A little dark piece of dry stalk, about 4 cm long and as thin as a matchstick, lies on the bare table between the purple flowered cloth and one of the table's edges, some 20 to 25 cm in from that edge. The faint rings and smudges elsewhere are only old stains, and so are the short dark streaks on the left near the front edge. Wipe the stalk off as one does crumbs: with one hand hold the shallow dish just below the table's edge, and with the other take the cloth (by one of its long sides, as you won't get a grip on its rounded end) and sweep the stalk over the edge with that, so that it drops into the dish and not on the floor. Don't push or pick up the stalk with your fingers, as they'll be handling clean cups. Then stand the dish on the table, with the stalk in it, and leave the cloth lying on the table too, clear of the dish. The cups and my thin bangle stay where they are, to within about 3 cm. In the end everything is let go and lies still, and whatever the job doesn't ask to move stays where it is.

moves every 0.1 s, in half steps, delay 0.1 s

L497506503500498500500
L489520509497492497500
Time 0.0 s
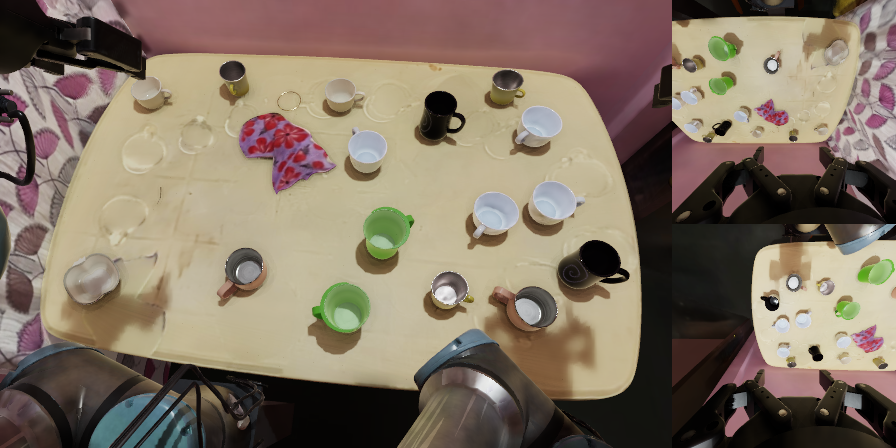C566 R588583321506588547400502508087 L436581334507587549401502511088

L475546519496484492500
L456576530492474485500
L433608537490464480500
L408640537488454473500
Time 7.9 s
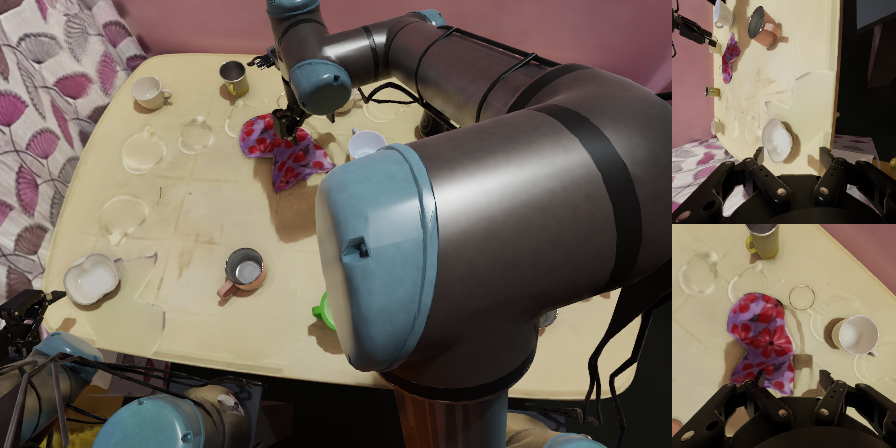C566 R482674379500600500580500560087 L377672286507577564492564424088

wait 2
R497506497497500501476 L498508506500500500460
R495514496497500501476 L496516513500500500460
R491518495498500499476 L494520519502502501460
R491520495 L493522521
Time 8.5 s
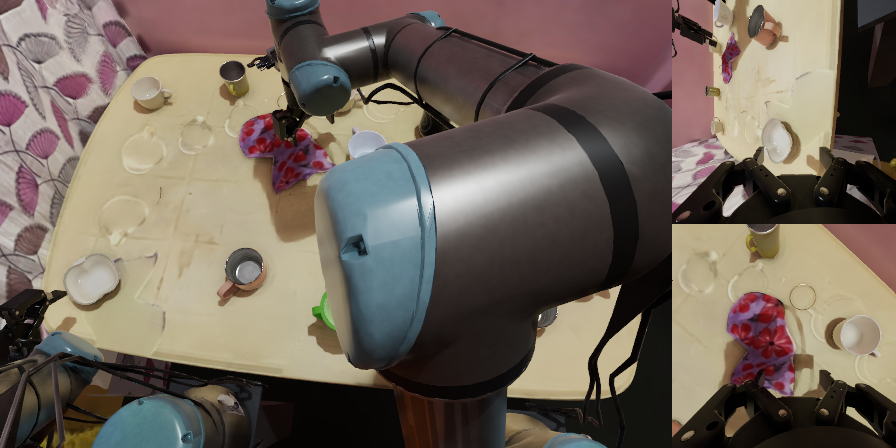C566 R481675379500600500580500560083 L377673286507577564493564424084

R493522496500500500485 L494524519500502500460
R495522496 L496522520500502500460
R497522497 L496520520500502500469
R497520497 L496520518499502502475
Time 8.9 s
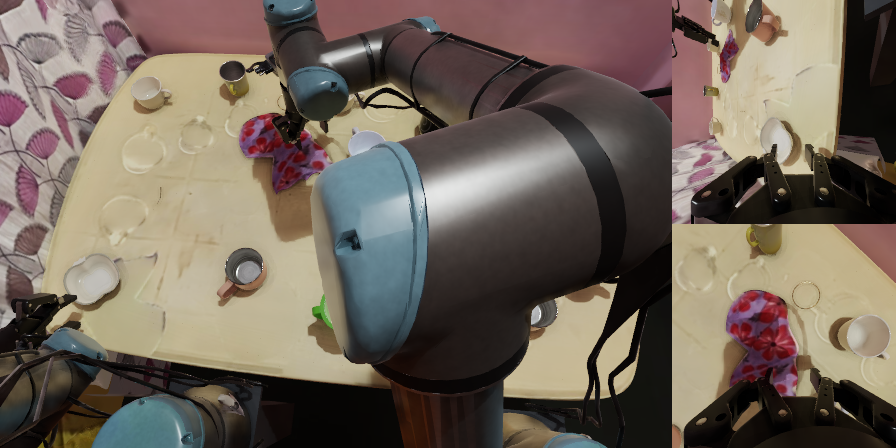C566 R480677378500600500580500560063 L377675289507577564492564424046

R499518497 L496518518499502502477
R499516497 L497516516499500502486
R498512499 L498512512
R498512499 L499510510
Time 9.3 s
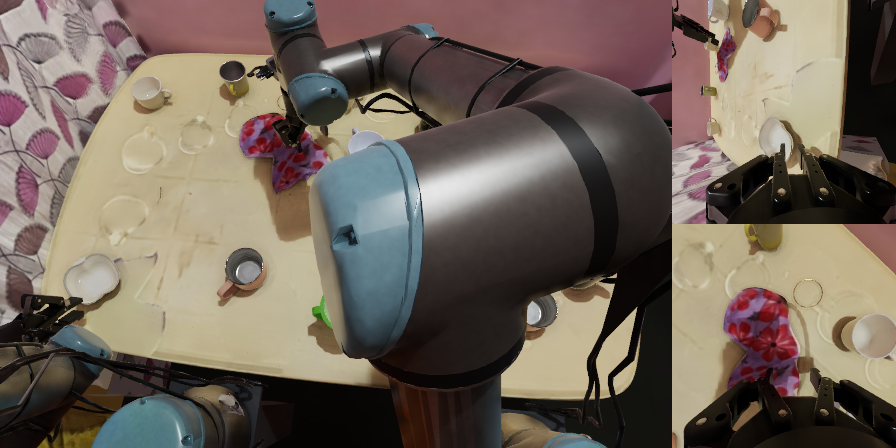C566 R480680378500600500580500560063 L376678291507577564491564424022

R498510499 L501510509
R498510499 L501510509
R500510500 L501510509
R500510500 L501510509
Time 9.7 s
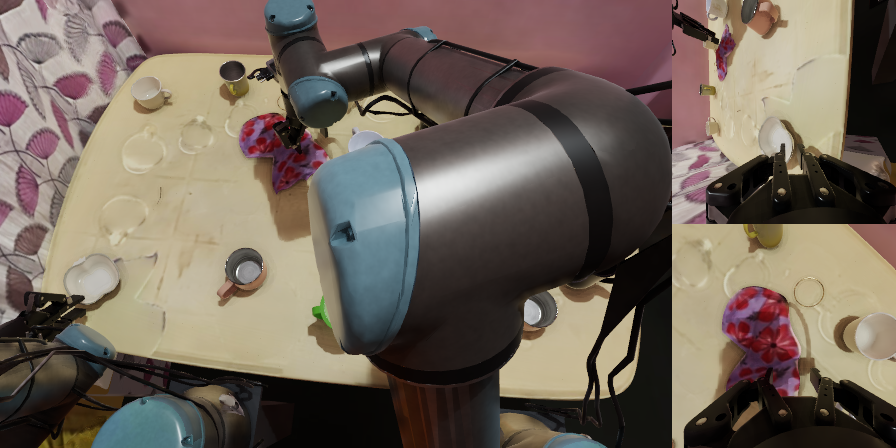C566 R480681378500600500580500560063 L376679292507577564491564424022

R500508500 L502510507
R501508498 L502508507
R501506498 L503508505
R501506498 L501508504
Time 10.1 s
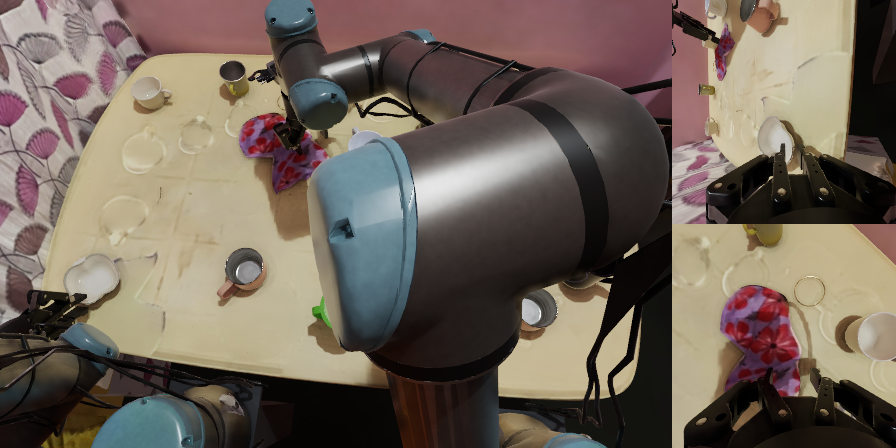C566 R480682378500600500580500560063 L376680293507577564491564424022

R500506500 L501508504
R500506500 L501508504
R500506500 L500506506
R500506500 L502506507
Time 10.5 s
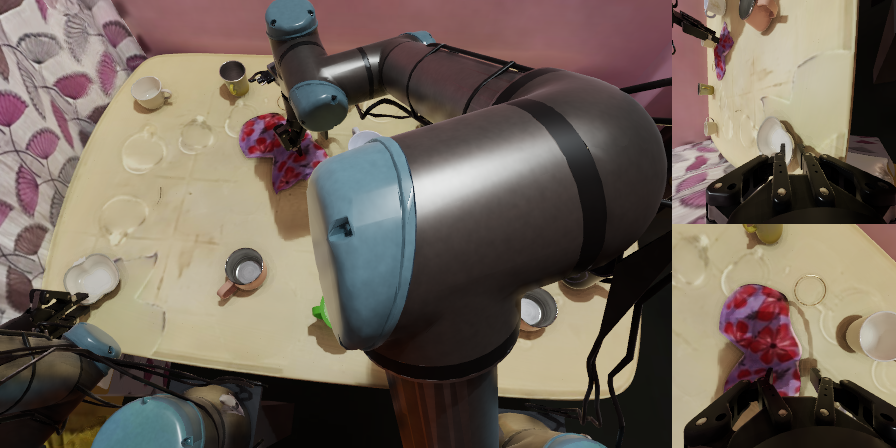C566 R480683378500600500580500560063 L376681293507577564491564424022

R500506500 L502506507
R500506500 L502506507
R500506500 L501506504
R500506500 L501506503
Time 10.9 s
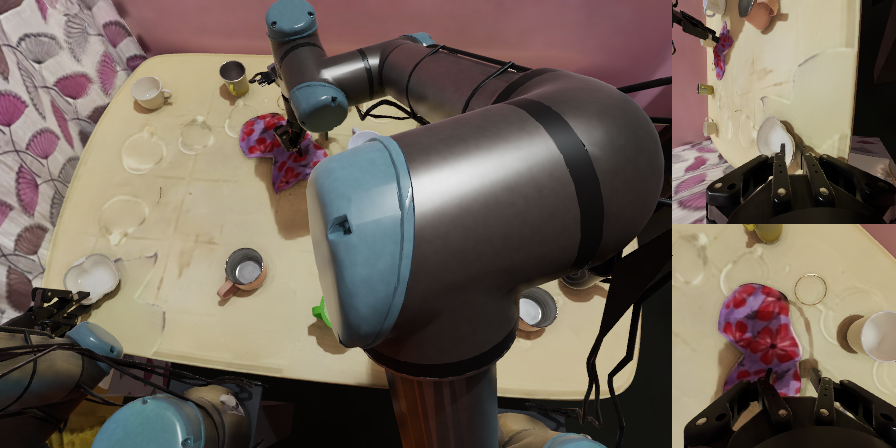C566 R480683378500600500580500560063 L376681294507577564491564424022

R500504500 L501504503
hold
hold
hold
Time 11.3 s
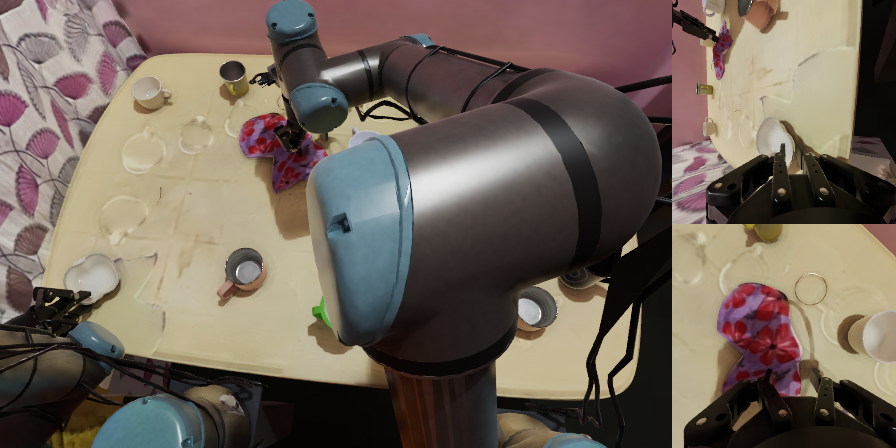C566 R480684378500600500580500560063 L376682294507577564491564424022

hold
hold
hold
R501504498 L500500500500500500488
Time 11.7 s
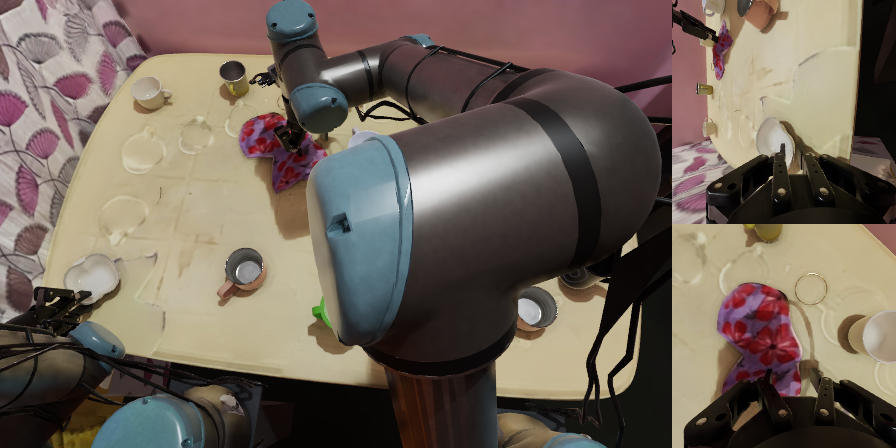C566 R480684378500600500580500560063 L376682295507577564491564424022

R500506500 L500500500500500500488
R500506500500500500460 L500500500500500500478
R500506500500500500460 L500500500500500500478
R500504500500500500460 L500500500500500500483
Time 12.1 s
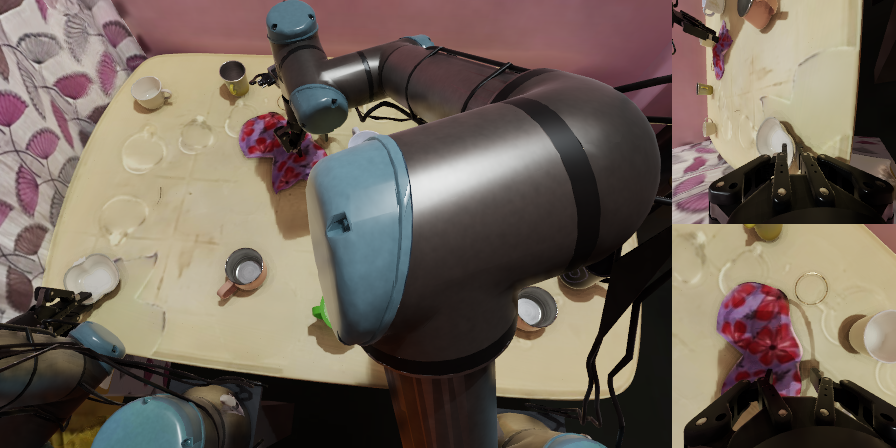C566 R480684378500600500580500560063 L376682295507577564491564424013

L500500500500500500490
R503502499500500500460 L500500500500500500494
R501502498500500500461
R501502498500500500476
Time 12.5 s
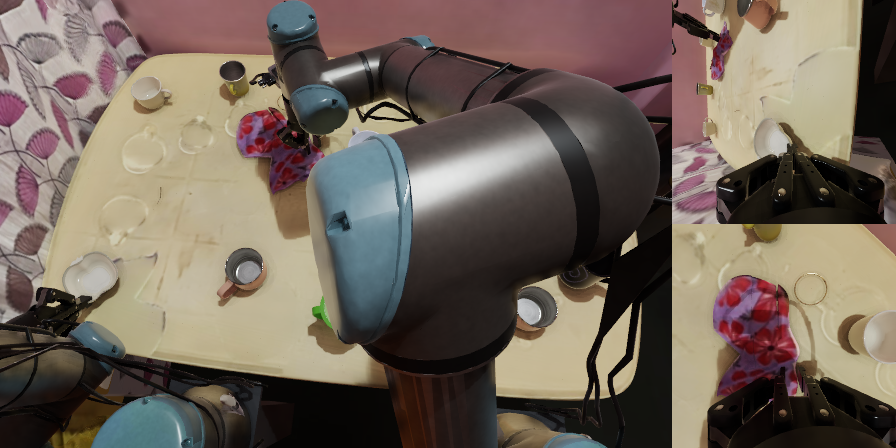C566 R480685378500600500580500560023 L376682295507577564491564424001

R501500498500500500476
R501500498500500500480
R501500498500500500491
R500500500500500500491
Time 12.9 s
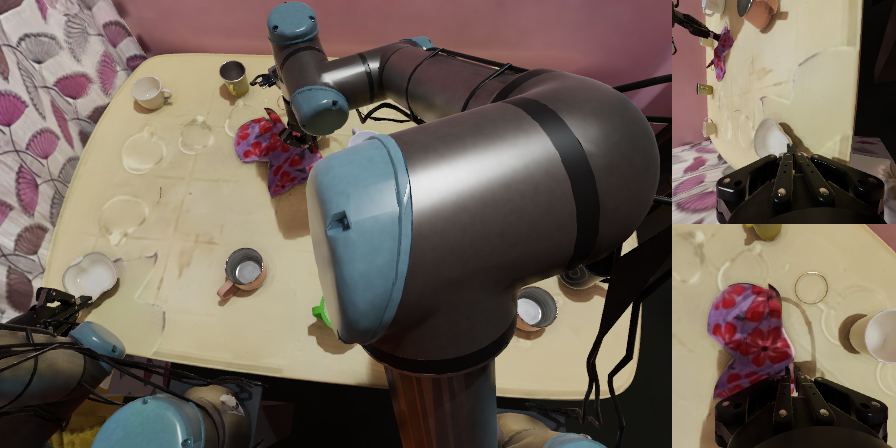C566 R480685378500600500580500560009 L376682295507577564491564424001

R500498500500500500491
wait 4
L500496500
R500496500 L500492500
R500496500 L500488500
R500494500 L500486500
R500494500 L498486499
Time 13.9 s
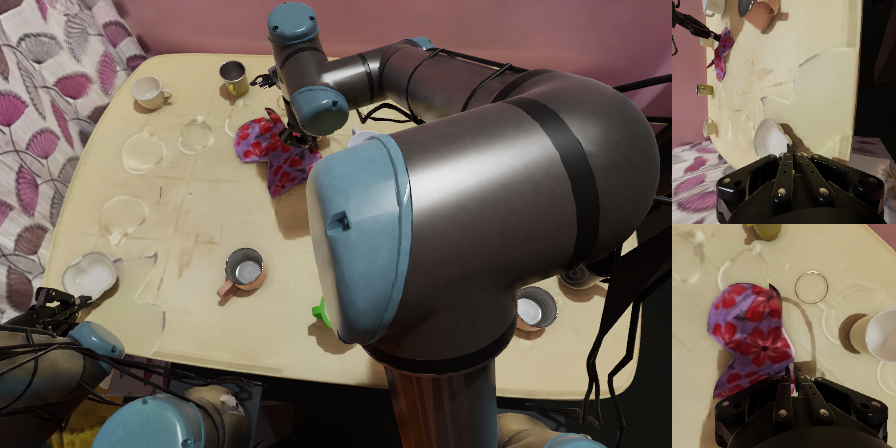C566 R480685378500600500580500560009 L377681294507577564491564424001

R500492500 L498486499
R500492500 L498486499
R499492502 L498488499
R499492502 L500488500
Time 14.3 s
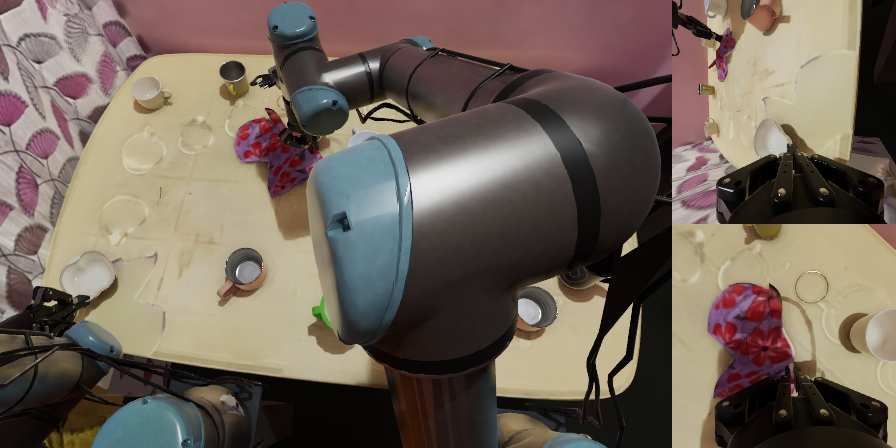C566 R480685378500600500580500560009 L376680294507577563491564424001

R499492502 L499490502
R499492502 L499490502
R499492504 L499490502
R499494502 L499490502
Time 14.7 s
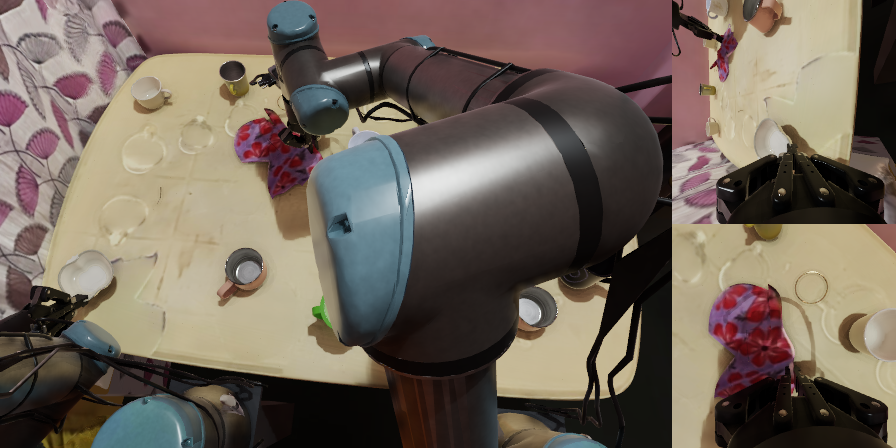C566 R480684378500600500580500560009 L376679294507577564491564424001

R499496502 L498490499
L498490499
L498490499
R500500500 L498490499
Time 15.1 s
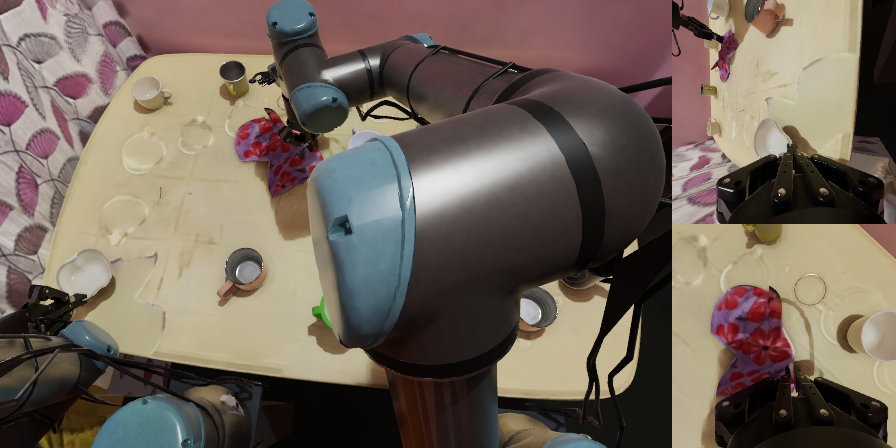C566 R480683378500600500580500560009 L377678294507577564491564424001

L498492499
L499494502
L499496502
hold
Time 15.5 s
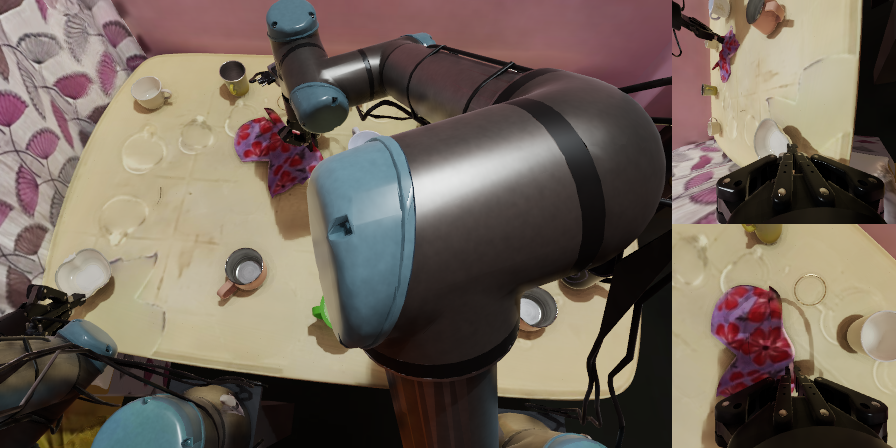C566 R480683378500600500580500560009 L376677294507577563491564424001

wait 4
R489500503500496500491 L500500487500504500499
R477500505500492500491 L502500475500506500499
R466500508500488500491 L504500463500508500499
R459502510498486499491 L504500455500510500499
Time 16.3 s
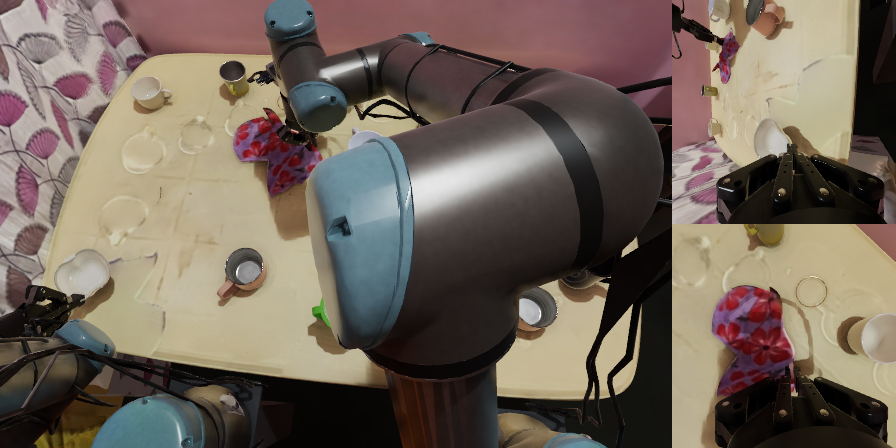C566 R479683378500600500579500561009 L376677294508577563490564424001

R456502511498484499491 L505500453499510502499
R454502512500484500491 L506500451499510502499
R452502512500484500491 L506500451499510502499
R452502512500484500491 L506500451499510502499
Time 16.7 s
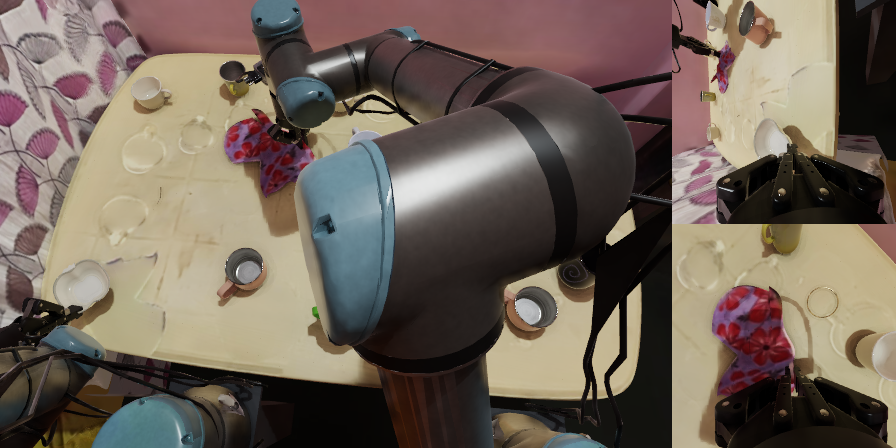C566 R474683380500600500575500566009 L377677288510577563487564424001

R452502512500484500491 L506500451499510502499
R454502512500484500491 L506500451499510502499
R454502512500482500491 L504500449499512502499
R454504512500482500491 L504500449499512502499
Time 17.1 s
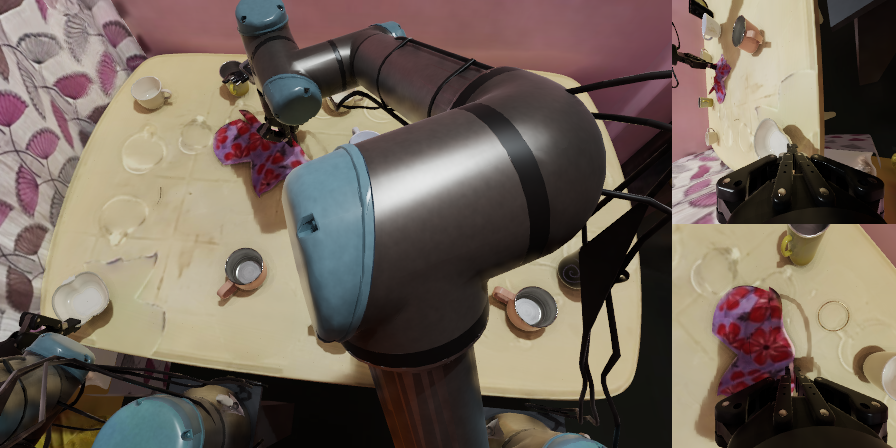C566 R468683381500600500571500571009 L378677282512578562483563424001

R452504512500482500491 L504500449499512502499
R452504512498484499491 L506500449499510502499
R452502512498484499491 L506498449499510502499
R452502512498484499491 L506498451499510502499
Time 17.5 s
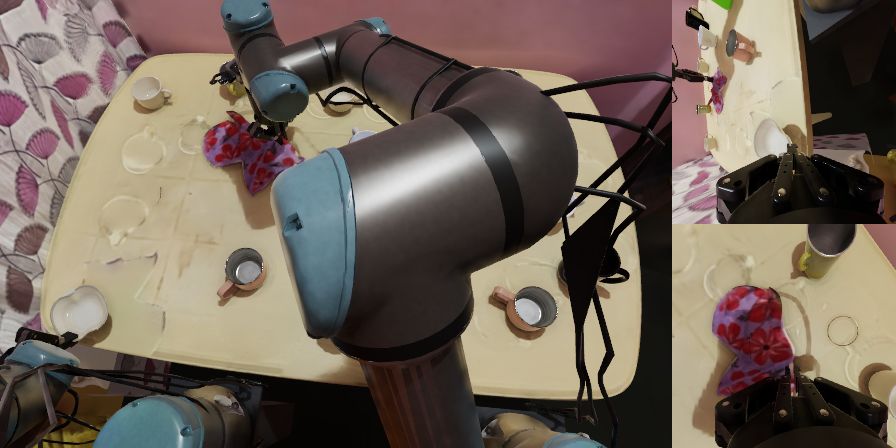C566 R461683383500600500565500576009 L378677275515578561478563425001

R452502512500484500491 L506498451499510502499
R452502512500484500491 L506500451497510501499
R452504512500484500491 L506500451497510501499
R452504512500484500491 L506500451497510501499
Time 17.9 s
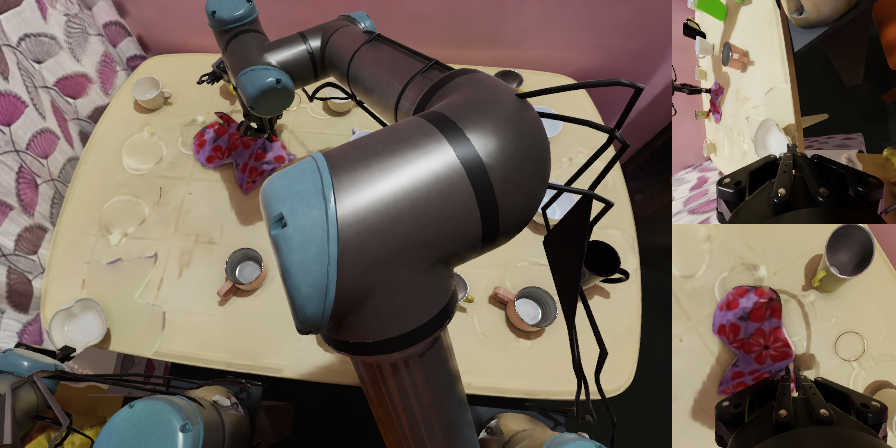C566 R456683384500600500560500580009 L379677270516578560475562426001

R452504512500482500491 L504500449499510502499
R452502512500482500491 L504500449499512502499
R453502514500482500491 L504500449499512502499
R454502512500484500491 L504500451499512502499
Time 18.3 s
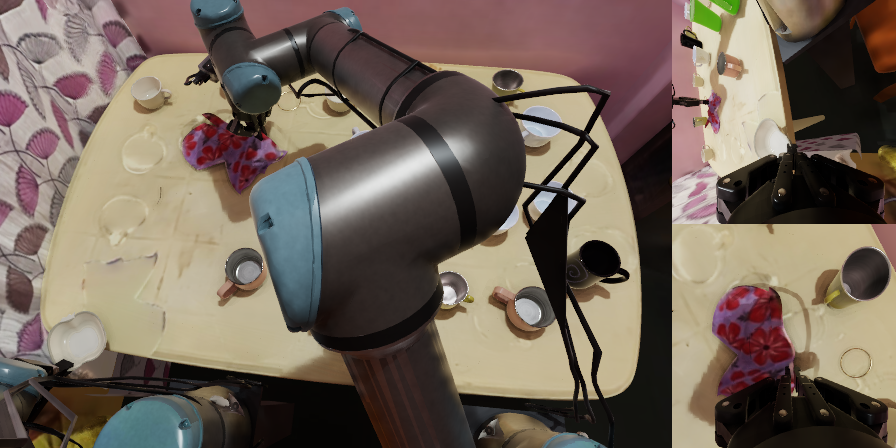C566 R450683386500600500554500584009 L379677264519579558471561426001

R454502512500484500491 L506500451499510502499
R454504512500484500491 L506500451499510502499
R452504512500484500491 L506500449499510502499
R452504512498484499491 L506500449499510502499
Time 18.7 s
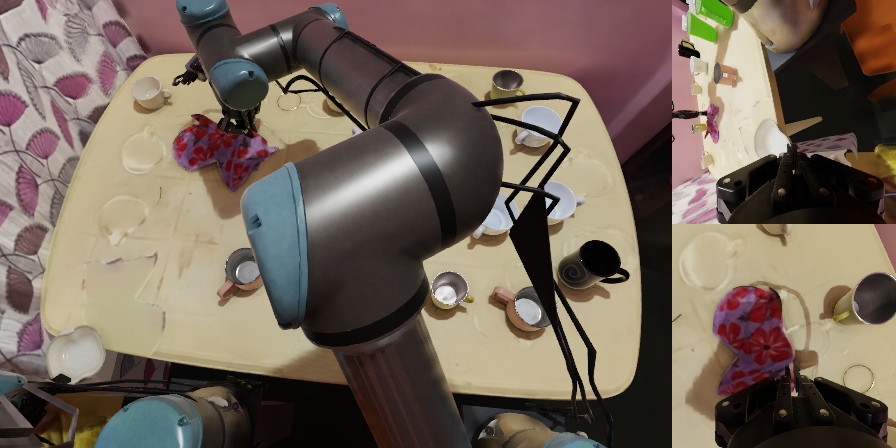C566 R445682387500600500548500587009 L380677258521579557468561428001

R452504512498484499491 L506500449497510501499
R452504512498484499491 L506504451497512501499
R454504512500484500491 L506508451497512501499
R452502512500482500491 L504518455499510502499
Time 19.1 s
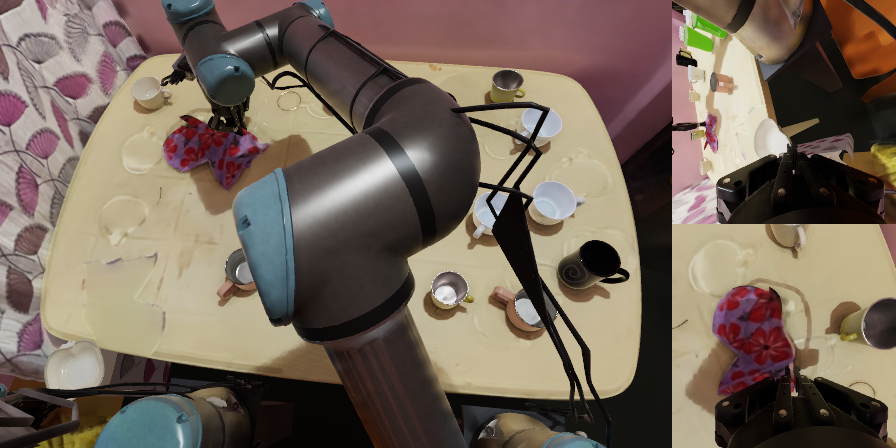C566 R439683389500600500543500591009 L381677252523580556464560429001

R452502512500482500491 L505526460500510500499
R452502512500482500491 L506534468500506500499
R452504512500484500491 L506540477
R452504512500484500491 L505544485
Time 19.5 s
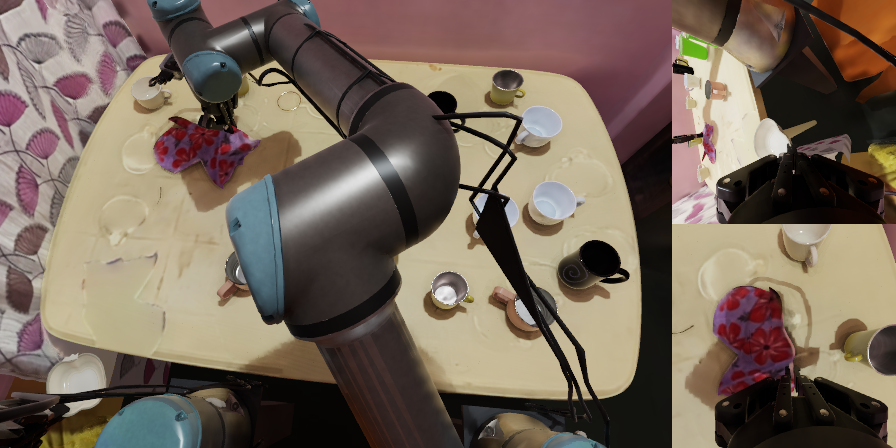C566 R433682390500600500536500593009 L381679248525580555461560430001

R452504512500484500491 L505548491
R452504512500484500491 L506550496
R452504512500482500491 L505550497
R453504508498482499491 L507550498
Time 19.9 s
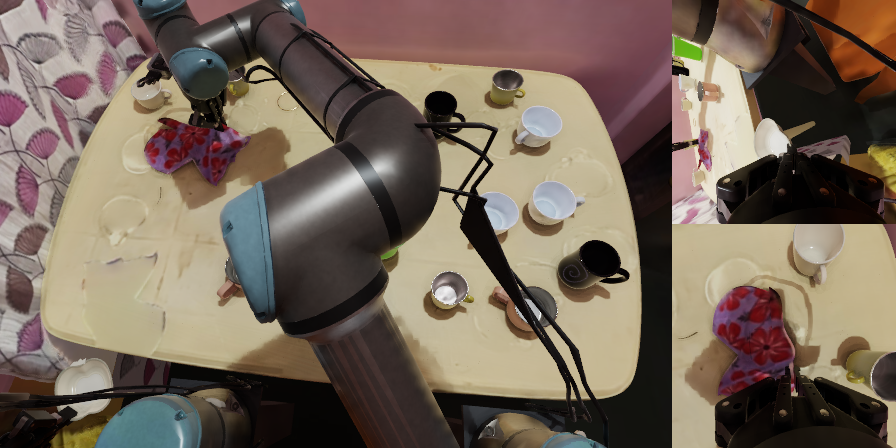C566 R428682392500600500529500596009 L381685246525580554461560430001

R452504505498480499491 L506550500
R454504499498480499491 L506550500
R453504495500478500491 L506552500
R456504486500482500491 L506552500
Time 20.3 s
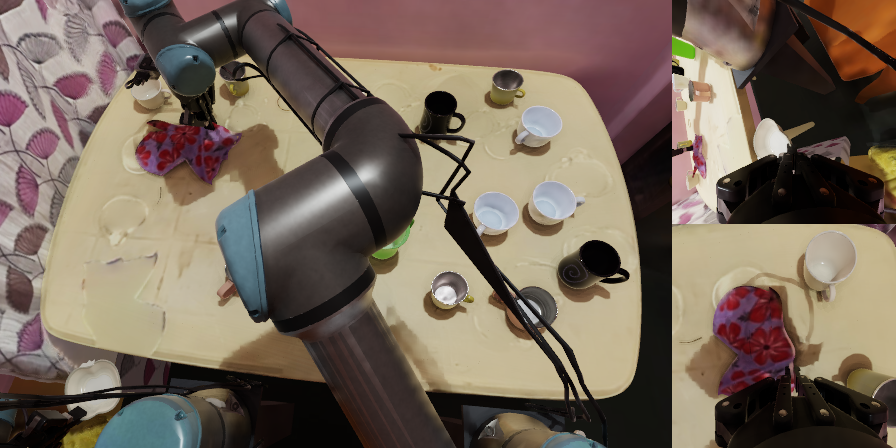C566 R422682393500600500522500598009 L382690246525580554461560430001

R458504480500486500491 L506552500
R463504471500492500491 L504542499
R468504464 L504532499
R476504458 L504520501
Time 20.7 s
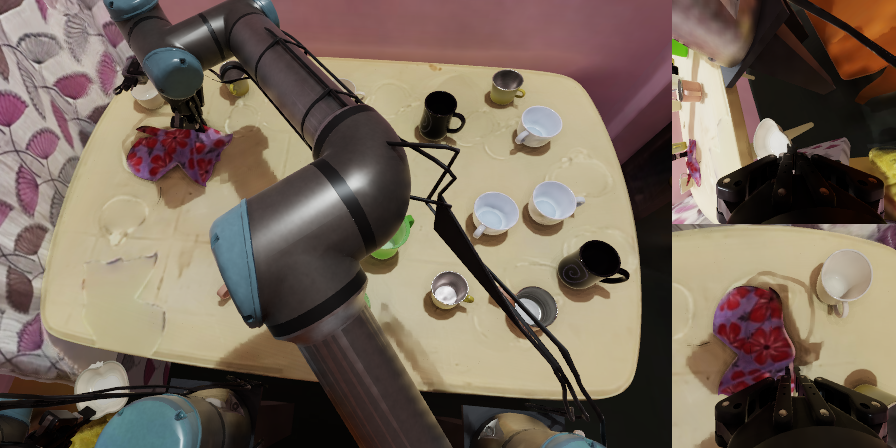C566 R417682391500600500515500599009 L382696246525580554461560430001

R482504454 L502512501
R486498453 L502506501
R488498452
R490498453
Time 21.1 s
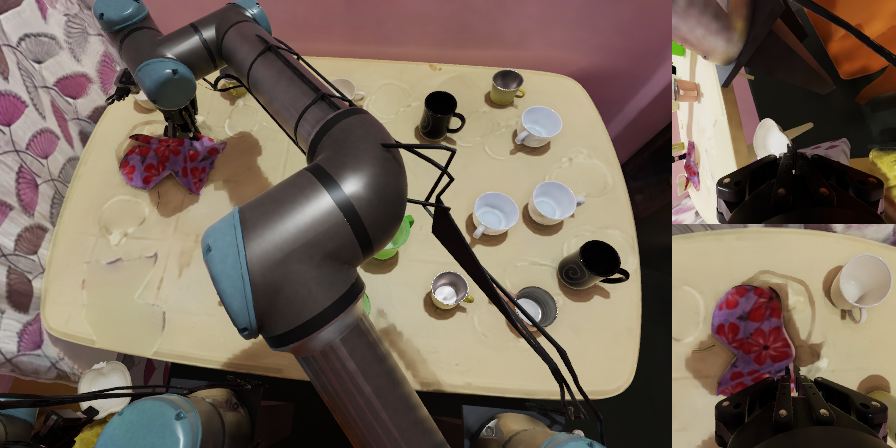C566 R414683385500600500515500599009 L382698246525580554461560430001

R491498451
R491498451
R491498451
R491498451
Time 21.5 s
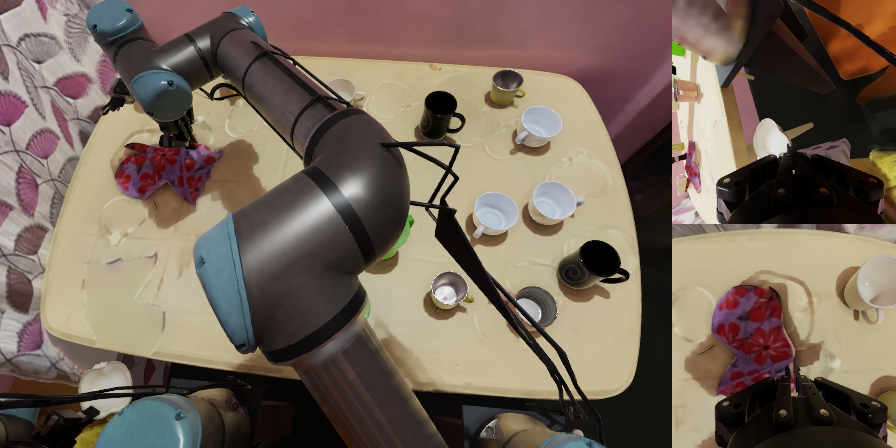C566 R413683379500600500515500599009 L383698246525580554461560430001

R493498451
R493498451
R493498451
R493500451
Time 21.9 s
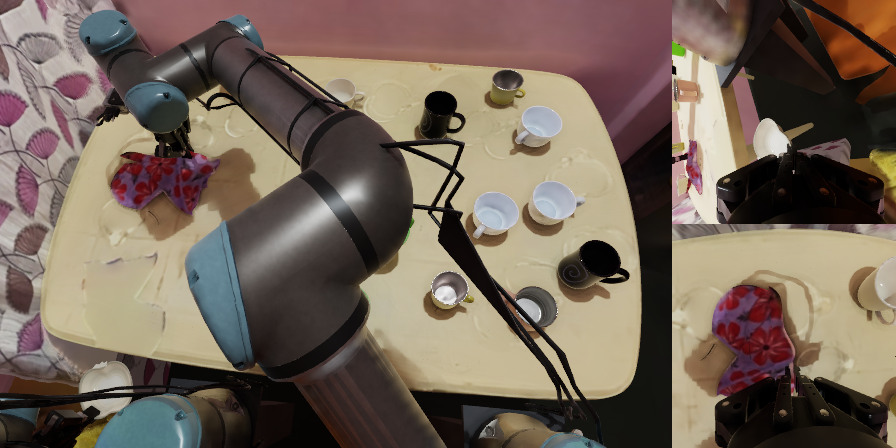C566 R412683373500600500515500599009 L383698246525580554461560430001

R493500451
R493500451
R493498451
R493498451
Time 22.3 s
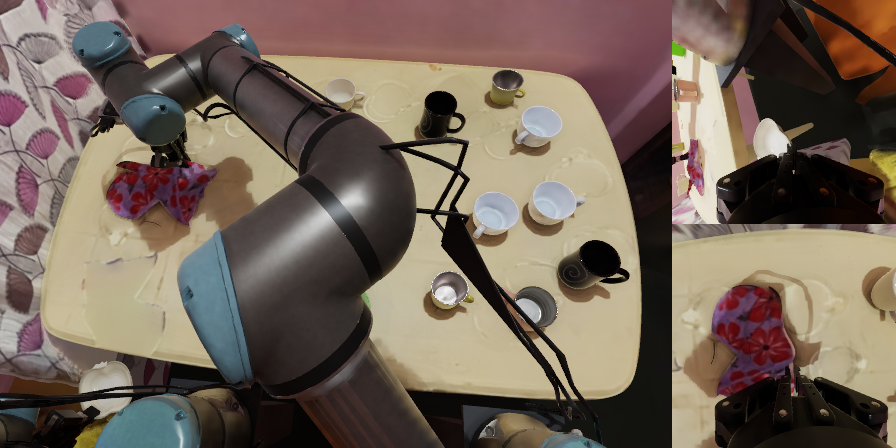C566 R411683368500600500515500599009 L383698246525580554461560430001

R493498451
R493498451
R493500451
R493500451
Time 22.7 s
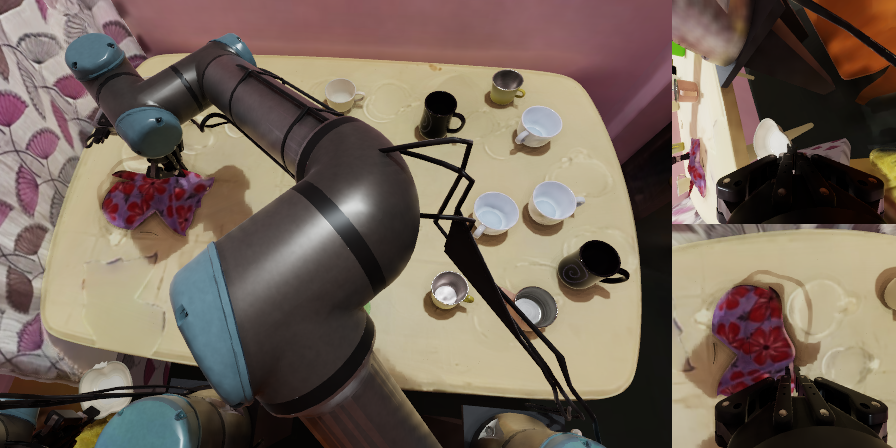C566 R410683361500600500515500599009 L383698246525580554461560430001

R494500449
R494498449
R493498451
R493498451
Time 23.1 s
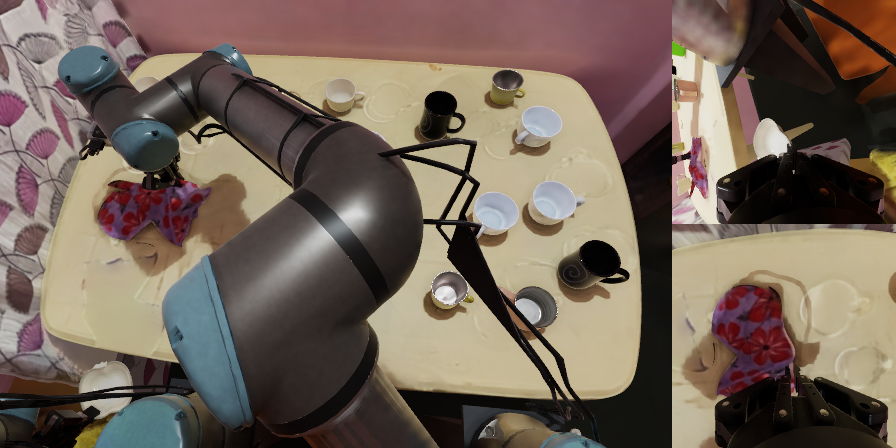C566 R409683355500600500515500599009 L383698246525580554461560430001

R493498451
R493500451
R493500451
R494500449
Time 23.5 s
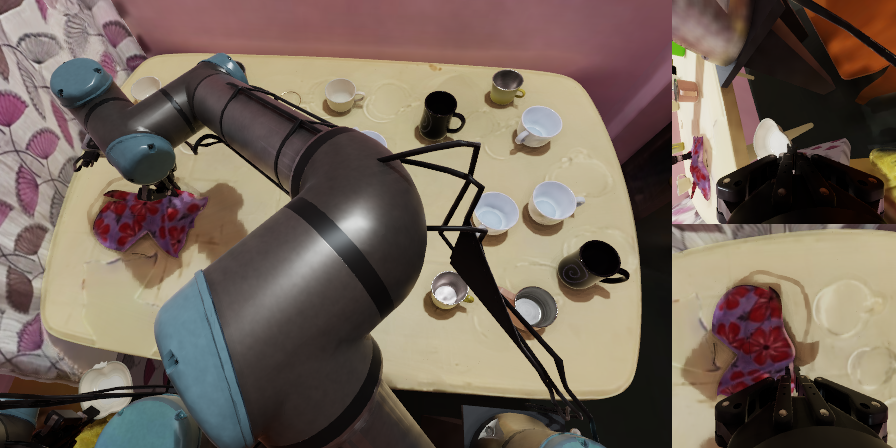C566 R408683350500600500515500599009 L383698246525580554461560430001

R493500451
R493498451
R494498454
R495498463
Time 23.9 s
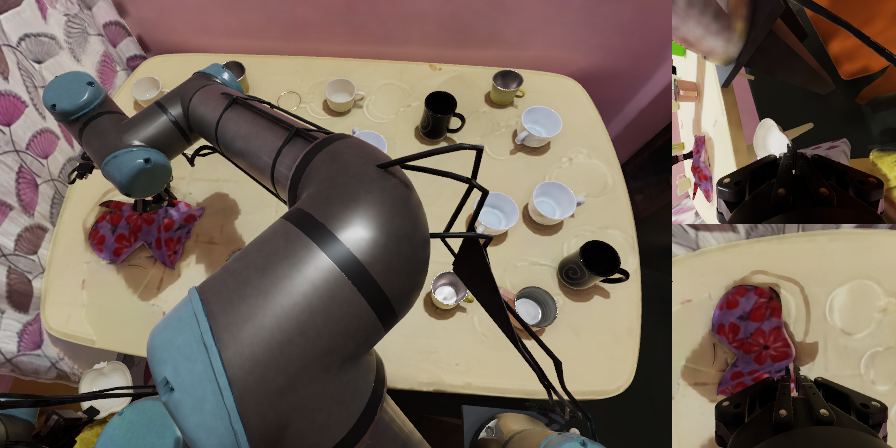C566 R407683344500600500515500599009 L383698246525580554461560430001

R497500465
R495500469
R495500471
R497500472
